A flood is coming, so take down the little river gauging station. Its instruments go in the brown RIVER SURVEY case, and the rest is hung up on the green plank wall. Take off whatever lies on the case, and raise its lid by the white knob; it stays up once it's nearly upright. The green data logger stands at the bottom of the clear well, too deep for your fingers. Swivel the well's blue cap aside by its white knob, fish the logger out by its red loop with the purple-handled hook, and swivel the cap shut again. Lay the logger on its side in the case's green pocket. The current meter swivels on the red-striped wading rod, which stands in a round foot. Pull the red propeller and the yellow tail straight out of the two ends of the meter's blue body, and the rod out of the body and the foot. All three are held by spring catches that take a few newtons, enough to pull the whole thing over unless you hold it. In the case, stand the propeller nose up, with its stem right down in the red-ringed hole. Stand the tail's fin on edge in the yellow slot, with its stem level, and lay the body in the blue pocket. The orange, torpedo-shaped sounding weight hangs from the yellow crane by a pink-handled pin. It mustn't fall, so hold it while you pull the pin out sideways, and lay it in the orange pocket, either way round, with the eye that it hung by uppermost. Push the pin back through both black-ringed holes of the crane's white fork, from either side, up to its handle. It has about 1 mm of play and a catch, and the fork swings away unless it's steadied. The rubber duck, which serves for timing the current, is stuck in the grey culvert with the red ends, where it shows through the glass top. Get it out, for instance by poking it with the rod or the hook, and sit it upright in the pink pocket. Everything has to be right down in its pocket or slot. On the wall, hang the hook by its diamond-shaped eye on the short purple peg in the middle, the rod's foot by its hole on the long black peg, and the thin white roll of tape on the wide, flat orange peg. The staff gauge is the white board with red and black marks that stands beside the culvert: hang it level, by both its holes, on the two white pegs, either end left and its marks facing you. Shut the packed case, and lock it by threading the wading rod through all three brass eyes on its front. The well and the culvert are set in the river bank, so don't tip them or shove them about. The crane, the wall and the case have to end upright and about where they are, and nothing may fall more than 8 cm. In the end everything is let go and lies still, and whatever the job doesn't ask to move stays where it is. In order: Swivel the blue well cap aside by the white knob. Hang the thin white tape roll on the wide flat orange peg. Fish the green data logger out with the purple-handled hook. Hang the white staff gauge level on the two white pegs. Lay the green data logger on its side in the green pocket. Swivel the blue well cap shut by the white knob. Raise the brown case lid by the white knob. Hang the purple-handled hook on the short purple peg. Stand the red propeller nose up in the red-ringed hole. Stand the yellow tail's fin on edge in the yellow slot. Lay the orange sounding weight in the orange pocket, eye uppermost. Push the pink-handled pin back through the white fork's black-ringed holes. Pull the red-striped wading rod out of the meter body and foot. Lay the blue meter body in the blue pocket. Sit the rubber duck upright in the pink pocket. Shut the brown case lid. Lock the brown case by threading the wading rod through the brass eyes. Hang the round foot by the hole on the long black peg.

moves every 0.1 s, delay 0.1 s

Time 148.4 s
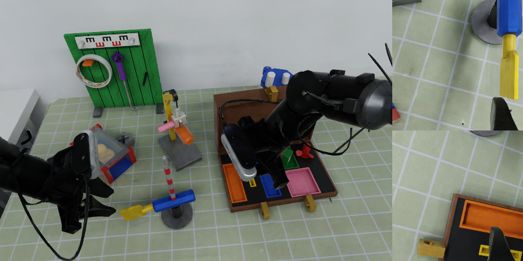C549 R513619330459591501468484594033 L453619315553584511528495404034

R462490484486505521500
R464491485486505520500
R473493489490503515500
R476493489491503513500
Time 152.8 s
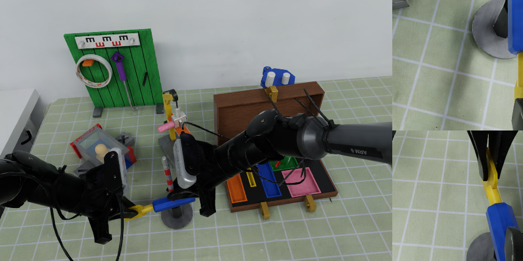C549 R481623321425565488486502599010 L461631317552584514526499403004

R500500501500500500490
R500500501500500500490
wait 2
L499498500499500502497
L499497500499500504497
L498495500499500506497
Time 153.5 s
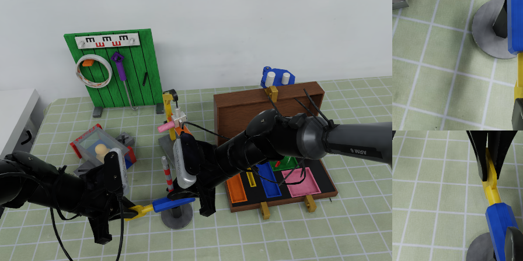C549 R481623321425565488486502599010 L461631316552585513526499404004

L497493501499501507497
L495492501499501507497
L493492500499501507497
L490492499500501506497
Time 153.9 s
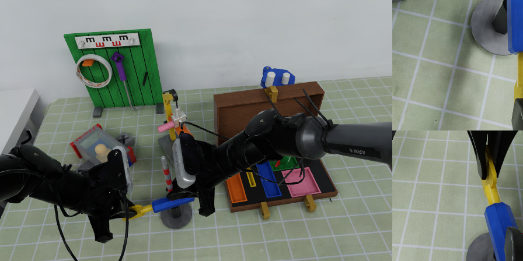C549 R480623321425565488486502599010 L460630316546588512527499404004

L488492499500501505497
R502500501 L490493500500501504497
R503500503 L489493502501500503497
R504501504 L487493502501500503497
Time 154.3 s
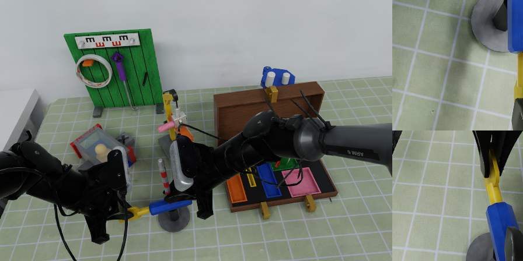C549 R479623319425564487484502599011 L459629315543590509526498403004

R504501505 L485493502501500503497
R503501503 L489493502
R499500497 L493492502
R498500495 L493491502501499501497
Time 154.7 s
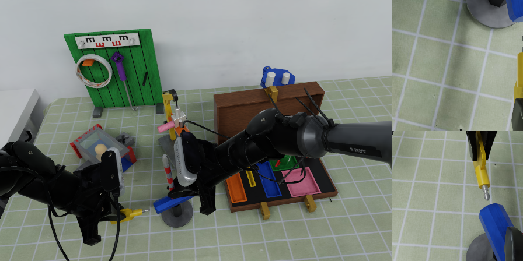C549 R481623322425565489487502599011 L455629314540591509525498403004

R498500495 L494492503
R498500496 L496493503
R499500497 L497493504
R499500497 L498493504
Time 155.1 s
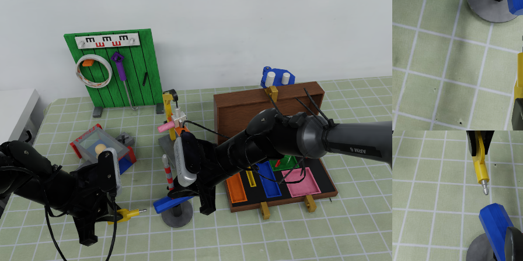C549 R481623322425565489487501599011 L454629314539591509526498403004

R499500497 L498493504
R499500498 L499493504
R499500498 L499494503
R500500498 L499496502
R500500498 L500498501
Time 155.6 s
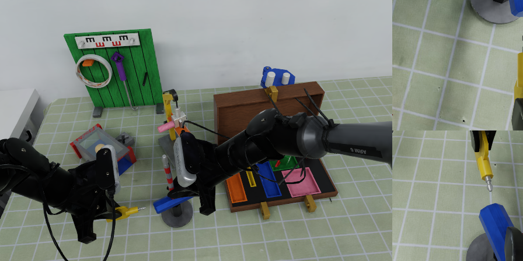C549 R481623322425565489487501599011 L454628315539591510526499403004

hold
hold
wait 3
R497500498 L497493500
R494500499 L493485500
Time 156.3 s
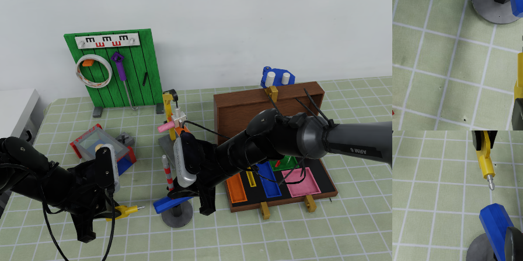C549 R481623322425565489487501599011 L454627315539591510526499404004

R491500499 L491479499
R489499500 L490478498
R491500502500501500524 L493486497
R494500504501501500524 L496494498
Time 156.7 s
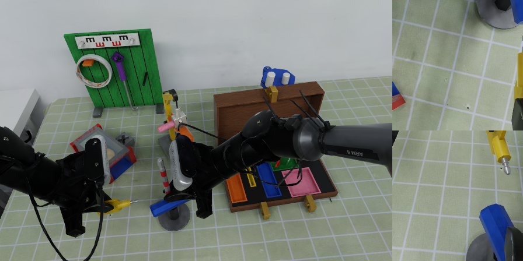C549 R479623320425565487485502599013 L451621315539591511526500403004

R496500506501501500518 L499499499
R498500508
R498500509
R499500508
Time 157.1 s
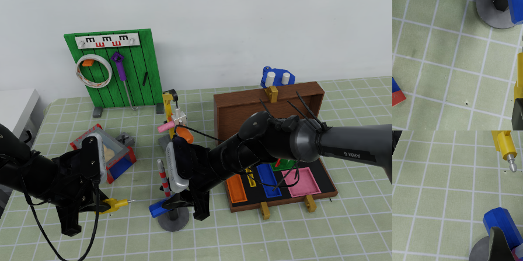C549 R478623319425565487484502599033 L451620315539591510526500403004

R499500507
R510492508
R520484508500502500500
R530477508501503500500 L504495505499497500497
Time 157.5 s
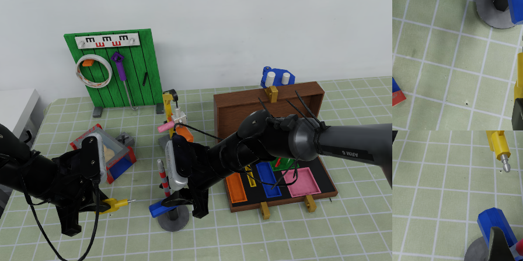C549 R478623321425566488485501599033 L451620315539591510526500403004

R536472505502503500500 L509490510498494500497
R532476502501503499500 L510490511498493500497
R533478501503505498500 L514488513497492500497
R536479501504508497500 L516486514496491500497
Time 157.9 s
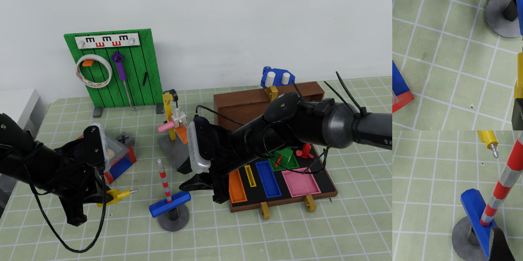C549 R488615324425566494490498599033 L452616318539591512532499405004

R540478502506510497500 L518484517496489500497
R542478505507511497500 L519485518496488500497
R542478506508512497500 L520486518497488501497
R542478505508512497500 L521486518497488501497
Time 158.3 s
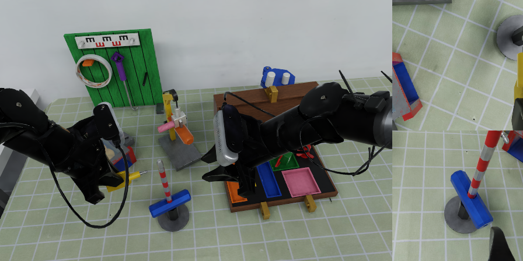C549 R502606325428569508501490600033 L459610324536592515545496411004

R530485503506509498500 L515491512498491501497
R530485503506509498500 L515493513498491500497
R534485503507510498500 L517493515498490501497
R540481503508512498500 L521491519498488501497
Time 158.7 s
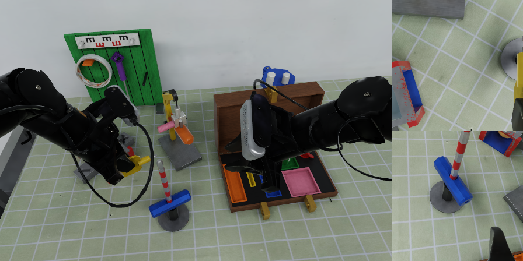C549 R510601326430569518509484598033 L463606328534592517553495415004

R530486503506509498500 L516494514499491501497
R531487502506509498500 L516496514499491501497
R535486502507510498500 L519498516500490501497
R542483502508513498500 L523497519500488501497
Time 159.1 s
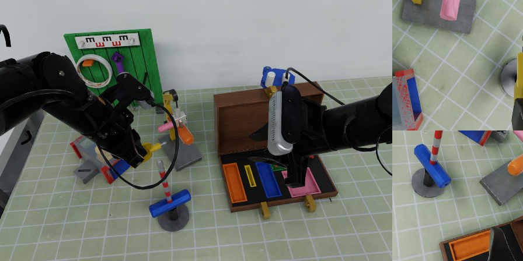C549 R522595327434568532520475595033 L469604333531593519563495423004

R531487502506510499500 L517498514500491500497
R531488501506510499500 L518499515501490500497
R534487501507511499500 L521501515502489501497
R541483501509513498500 L526501517502487501497
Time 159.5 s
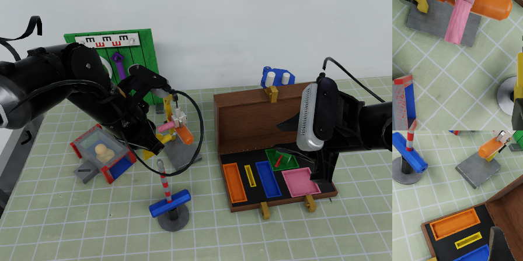C549 R531590327439567543529468590033 L474603336528594521571495429004

R530488500506509498500 L520501514502491500497
R531488500506510498500 L520502513502490500497
R534487499507511498500 L523504512502489500497
R540484499509513498500 L528505512502487500497
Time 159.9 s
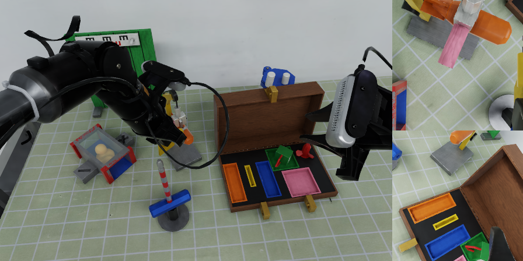C549 R541585327446564555538460584033 L481603339524594524579496438004

R542482500510514498500 L530506511503486500497
R543482500510515498500 L530506510503486499497
R539483499509514498500 L528506508503487499497
R538484498508514497500 L532507507503484499497
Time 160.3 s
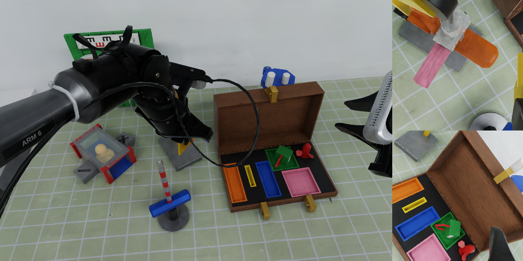C549 R554578327456558568548451573033 L489606341519594527587497451004

R537484497508514497500 L536509506504482499497
R526490498505510498500 L540511505505480499497
R515496498503506499500 L540513504505479499497
R506501499 L540515504506478499497
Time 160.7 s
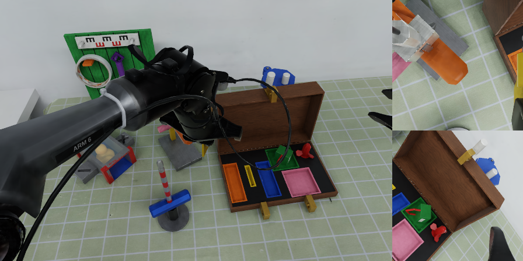C549 R564573327467554578555444562033 L502609342511593535596498473004

R504501499 L539517503506478500497
R503501499 L539521502508478500497
R503501499 L538523501509478500497
R502501499 L526516500507485500497
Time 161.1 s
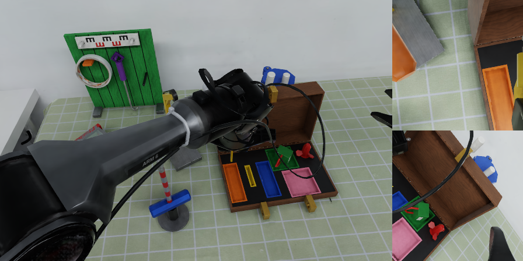C549 R564573327467553578555444562033 L513615342502591542600500495004

L523518500507487499497
L521519500507489499497
L517516501506491499497
L512518499504496500497
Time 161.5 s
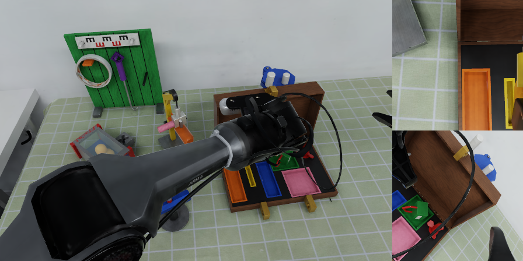C549 R565574326468553579556444561033 L521622341495587549599499512004

L508518500
L505518501502500500497
L505518500
L505514499
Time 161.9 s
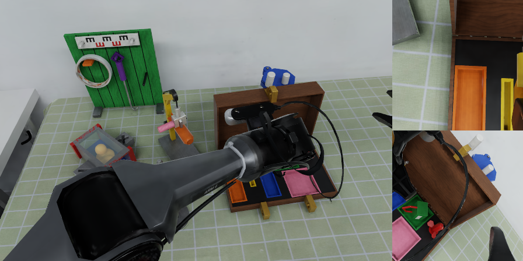C549 R565574326468553579556444561033 L522626341494587550599499515004

L504512498
L503512499
L503513499
L502514499
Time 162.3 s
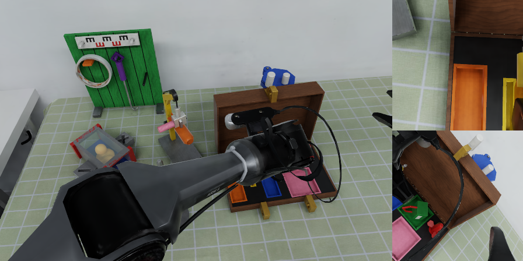C549 R565574326468553579556444561033 L522629341494586550599498515004

L502514499501501500497
L502512500
L502509500
L502506499
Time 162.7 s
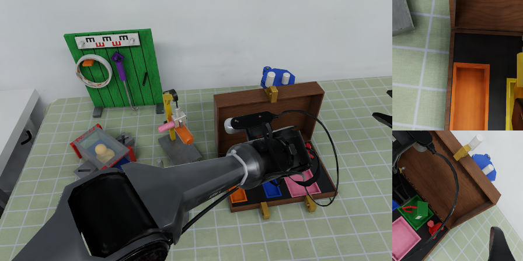C549 R565574326468553579556444561033 L522632342494586550599498516004

L502505499
L502505499
L502505499
L502504499
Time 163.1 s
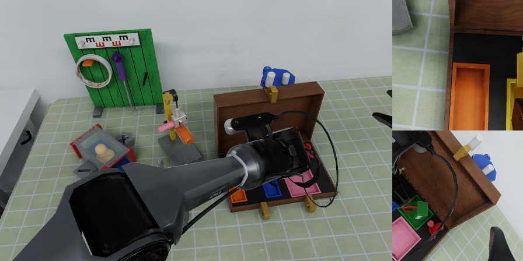C549 R565574326468553579556444561033 L522632342494586551599498516004

L502503499
L502501499
hold
hold
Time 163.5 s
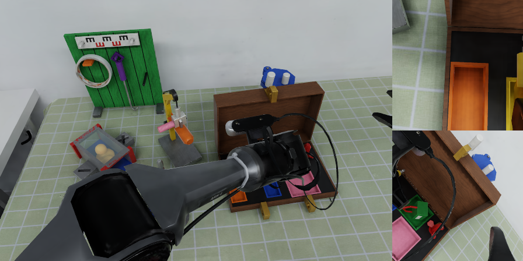C549 R565574326468553579556444561033 L522633341494586551599498514004

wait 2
L500501499
L500502498
L500502498499500500497
L500502499
L500502500
L500503500
L500504500
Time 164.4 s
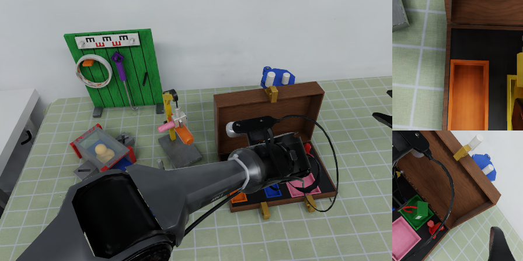C549 R565574326468553579556444561033 L522634341494586551599499514004

L500504500
L500506500
L499507501
L499507501
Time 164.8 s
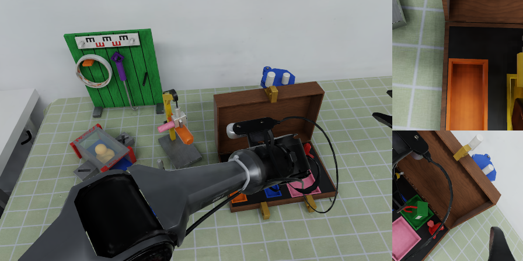C549 R565574326468553579556444561033 L523636341494586550599499514004

L498507501
L498505501
L498503501
L498501502
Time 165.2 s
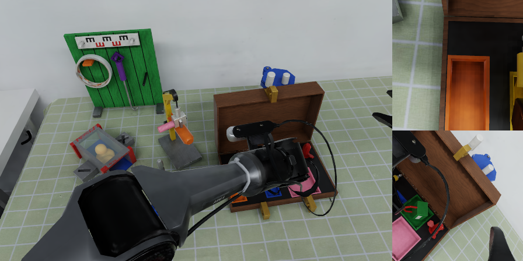C549 R565574326468553579556444561033 L523637341494586550599499514004

L498500502
L498500502500499500515
L498500502500499500515
L498500501500500500511
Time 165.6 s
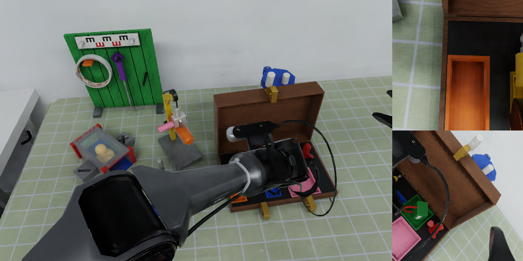C549 R565574326468553579556444561033 L523637341494586550599499514017

hold
hold
hold
hold
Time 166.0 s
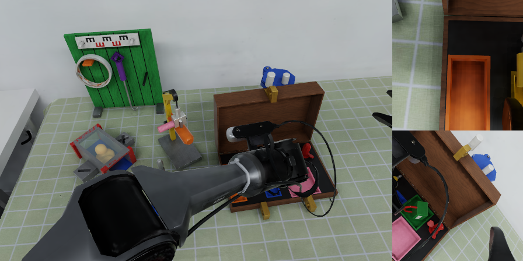C549 R565574326468553579556444561033 L522638341494586550599499514017

L500487501
L500475501
L494462502499502499500
L489454502497505499500
L479457503495511498519
L471464504493516498519
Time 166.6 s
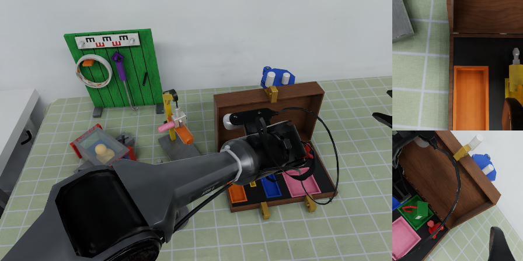C549 R565574326468553579556444561033 L520628342497587549599498510022

L476477502494514499510
L476481501496515497500
L474480500496517496500
L482483499497515496500
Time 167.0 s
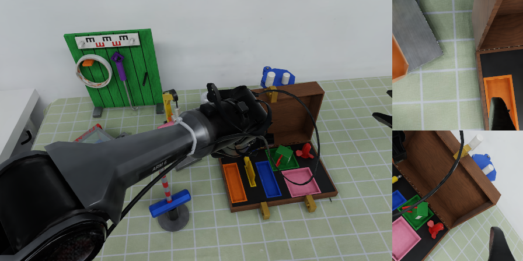C549 R565574326468553579556444561033 L510619344504590543600497496036

L480481501499515495500
L477480500499516495500
R488507505498499504513 L474480499500519494500
R476514511497499508513 L472479501501519493500
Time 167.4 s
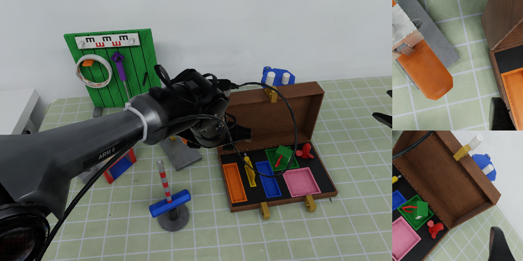C549 R565574326468553579556444561036 L501614345515591539598493480036

R478513510497499507506 L483485500501513495500
R475516512496501509500 L488487500502511495500
R470520513495501510500 L490489499502510495500
R465520514494501512500 L488488499502511494500
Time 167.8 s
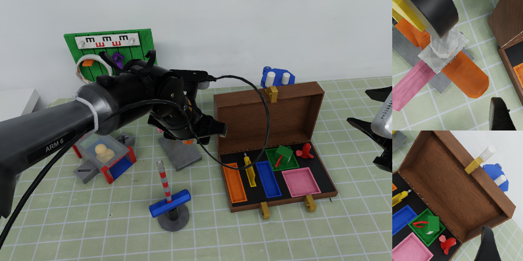C549 R557578329463552577559449563046 L493610345524590536593488466036

R463522514494502512500 L486488499503510494500
R462521513494503512500 L486488499504510494500
R461521512494504511500 L487488499504510494500
R461521511494504511500 L488488499504510494500
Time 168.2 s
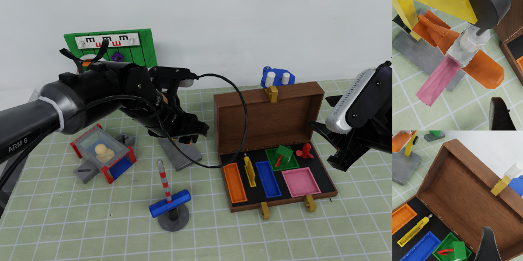C549 R543585334457551574566462564046 L487607345533588534588484456036

R460521511494505510500 L488489499505510494500
R460520511495505510500 L489489498505510494500
R460517510496506510500 L490490499506510494500
R459515510496506511500 L491490499506510494500
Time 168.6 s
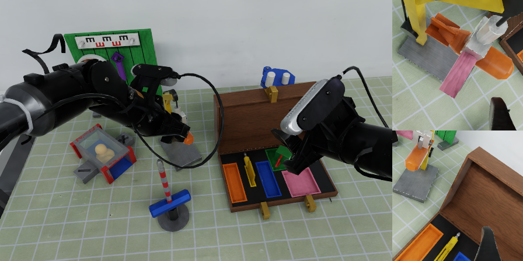C549 R531593336456552573572473564046 L482605345542584534582481446036

R459515510497506511500 L491490499506509494500
R459516509497507511500 L491491499507509494500
R458516508498506509500 L492492499507510494500
R458516507498506509500 L493493499507510494500
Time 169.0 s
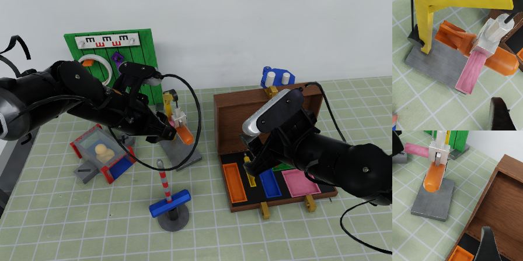C549 R519598338455551574578483560046 L478604345548580535577481439036

R459516507497507510500 L494494499507510494500
R459517506498508510500 L495494499507510494500
R459517505498508510500 L495495499508510494500
R462517504499507509500 L495496501509511493500
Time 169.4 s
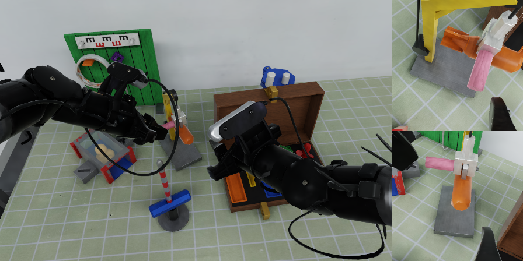C549 R506605340455548575583492555046 L474603346555575536570482431036

R466515503499506509500 L495497501510511493500
R473512503500505507500 L497498501508510493500
R483506503500504504500 L496502502509510493500
R492502503500502502500 L494504503511511492500
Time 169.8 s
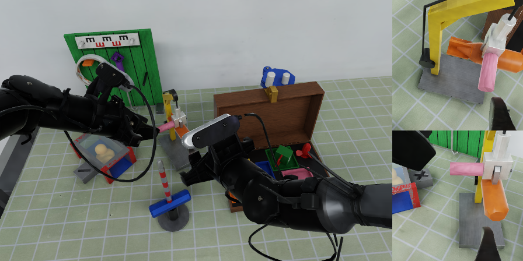C549 R496611340456546577587499549046 L471603347562568538562486423036

R496499502 L492504504513511492500
R497499502 L494503504512509492500
R497499502 L496501504510507493500
R497499502 L499500503508506494500
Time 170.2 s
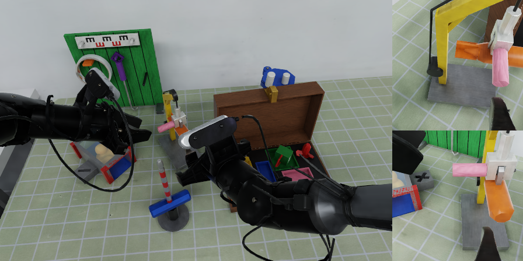C549 R496611340457546578588501548046 L467605348570560539553493416036

R498500501 L499500502507505494500
L498500502507504494500
L497499502508503494500
L498498502507503494500
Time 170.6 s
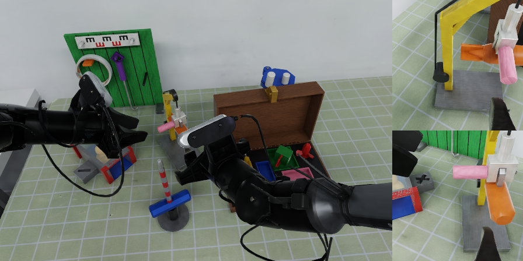C549 R495611341457545578588501548046 L464606349574554541550498413036

L501497502505502495500
L503497501502502496500
L504497500501501497500
L504497500500501497500
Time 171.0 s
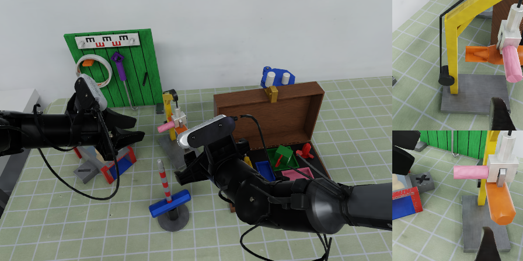C549 R495611341457545578588501548046 L464606350575551542549500413036

L504497500500501497500
L504497500500501497500
L503497500
L502497500
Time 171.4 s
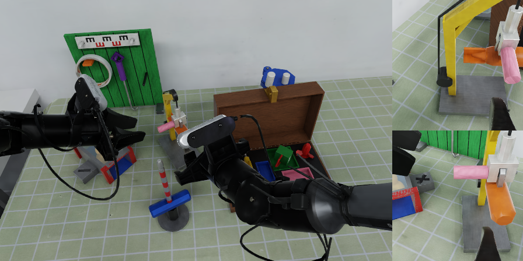C549 R495611341457545578588501548046 L464606350576550541548499412036

L501498500
hold
hold
hold
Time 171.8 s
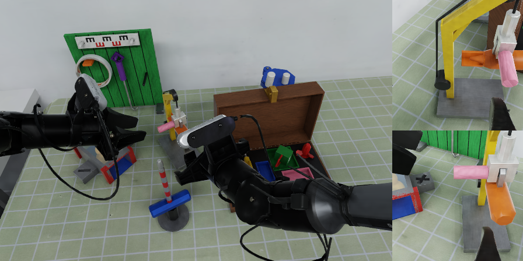C549 R495611341457545578588501548046 L465606350577549541548499412036

R497503508
R494506516
R489510524501501500500
R488514529
R488515527
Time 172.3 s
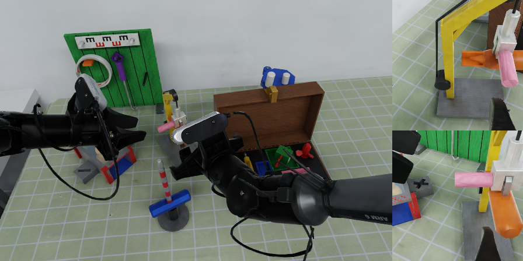C549 R491613347458544579588500547046 L465606350577549541548499412036

R489513524
R491510519
R492509515
R496506509
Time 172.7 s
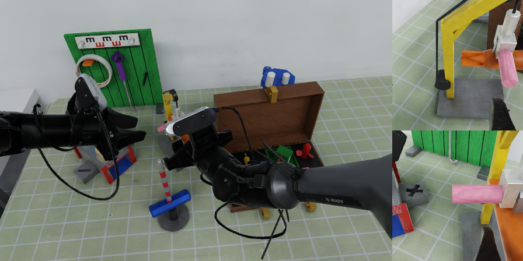C549 R488617354458544579588500547046 L465606350577549541548499412036

R498503505
R500502502
hold
hold
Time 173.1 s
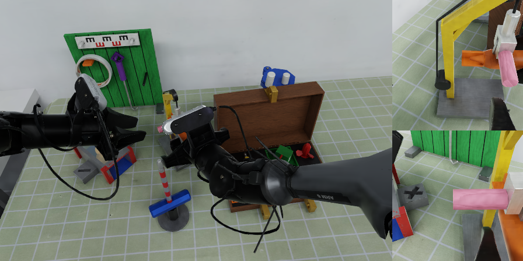C549 R487618355458544579588500547046 L465606350577549541548499412036

R501501501
R501501501499499501460 L507503504
R501500501499499501460 L514507507
R500500500500500501469 L519511511
R500500500500500500476 L520512512
